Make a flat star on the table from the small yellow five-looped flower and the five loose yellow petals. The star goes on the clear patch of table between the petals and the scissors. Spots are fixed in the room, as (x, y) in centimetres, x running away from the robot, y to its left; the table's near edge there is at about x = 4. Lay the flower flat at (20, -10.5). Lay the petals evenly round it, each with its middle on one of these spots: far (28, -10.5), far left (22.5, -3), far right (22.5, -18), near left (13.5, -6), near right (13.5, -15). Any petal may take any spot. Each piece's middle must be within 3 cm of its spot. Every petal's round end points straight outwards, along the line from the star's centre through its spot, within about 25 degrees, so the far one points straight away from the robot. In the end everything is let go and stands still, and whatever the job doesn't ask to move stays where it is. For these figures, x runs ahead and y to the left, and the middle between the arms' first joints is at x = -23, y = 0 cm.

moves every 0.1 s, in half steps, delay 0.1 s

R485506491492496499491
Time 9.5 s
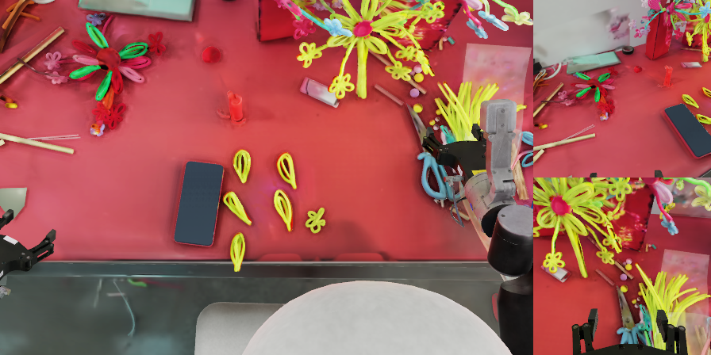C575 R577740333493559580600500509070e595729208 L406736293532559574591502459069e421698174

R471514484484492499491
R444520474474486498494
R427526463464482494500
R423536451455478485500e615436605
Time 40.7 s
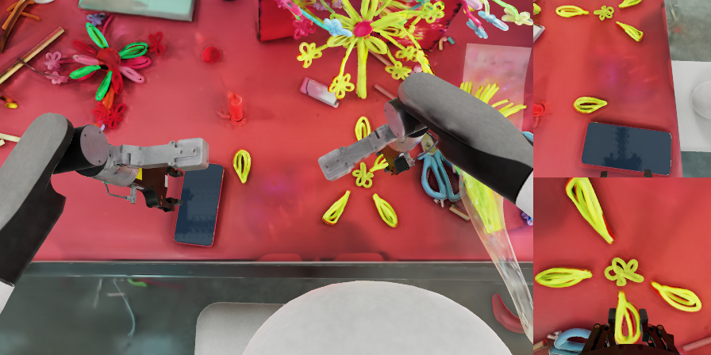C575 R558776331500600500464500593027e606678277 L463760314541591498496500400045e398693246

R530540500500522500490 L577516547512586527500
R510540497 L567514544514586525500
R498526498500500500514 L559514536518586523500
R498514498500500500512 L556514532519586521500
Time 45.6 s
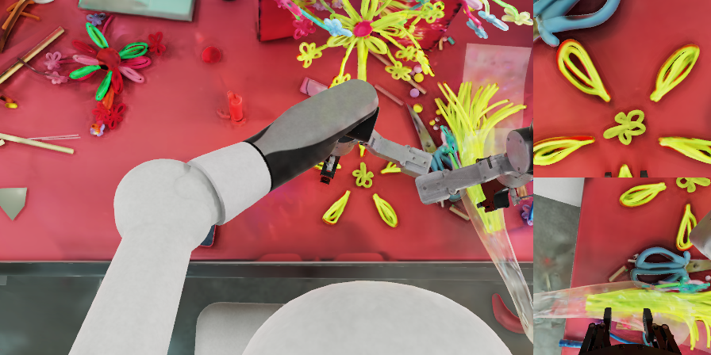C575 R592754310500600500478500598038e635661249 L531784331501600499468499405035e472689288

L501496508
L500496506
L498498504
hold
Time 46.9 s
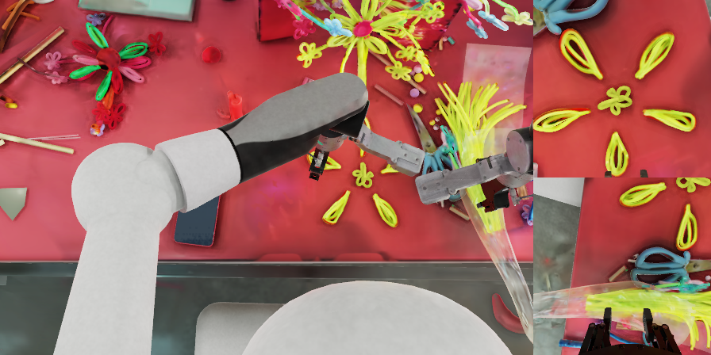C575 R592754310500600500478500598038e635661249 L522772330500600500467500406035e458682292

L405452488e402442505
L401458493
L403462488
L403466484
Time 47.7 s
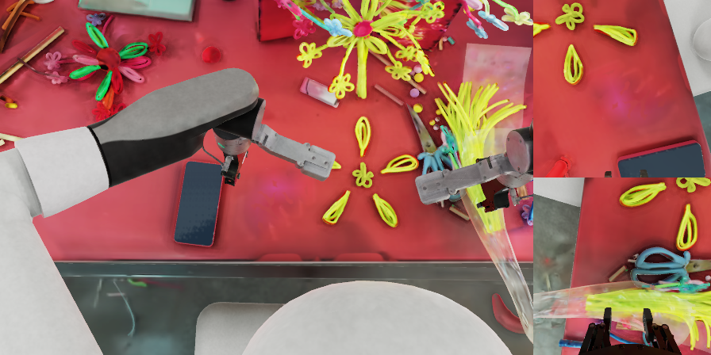C575 R592754310500600500478500598038e635661249 L485757323501600500467500405035e421666286

L447484493
L476492494
L490498499e498490498
hold
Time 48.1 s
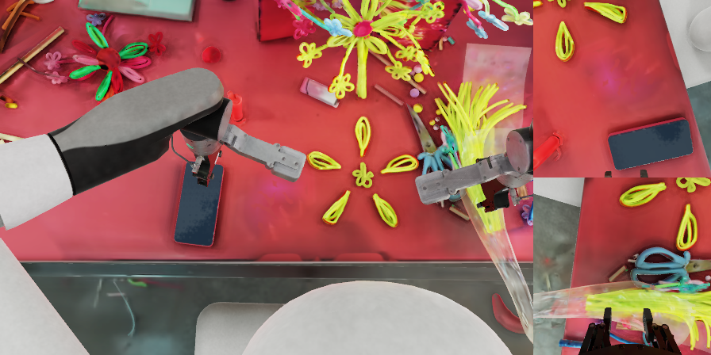C575 R592754310500600500478500598038e635661249 L476754322501600500468501405035e414661282

hold
hold
hold
hold
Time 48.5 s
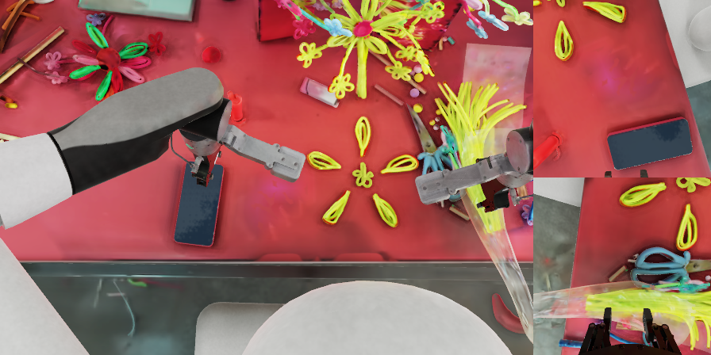C575 R592754310500600500478500598038e635661249 L476754322501600500468501405035e414660282

hold
hold
hold
hold
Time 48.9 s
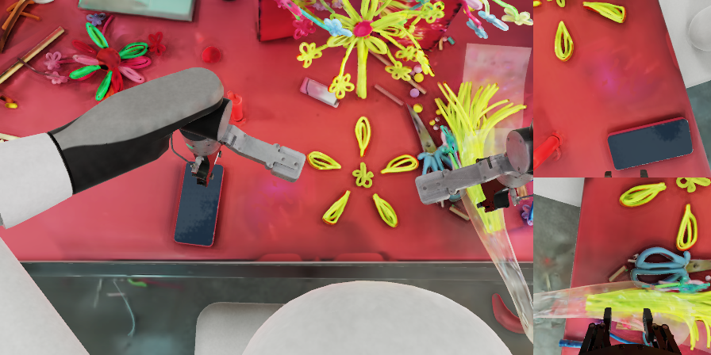C575 R592754310500600500478500598038e635661249 L476754322501600500468501405035e414660282

hold
hold
hold
hold
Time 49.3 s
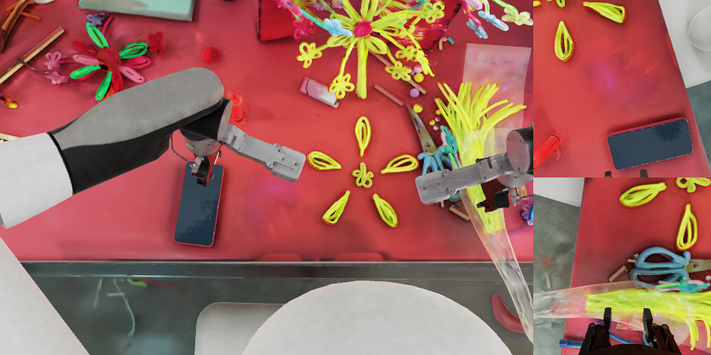C575 R592754310500600500478500598038e635661249 L476754322501600500468501405035e414660282

hold
hold
hold
hold
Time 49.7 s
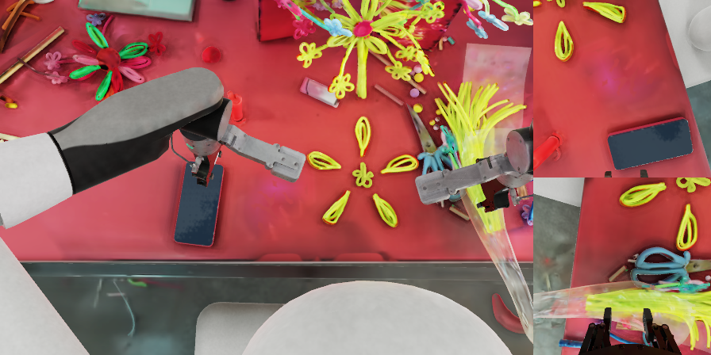C575 R592754310500600500478500598038e635661249 L476754322501600500468501405035e414660282

done
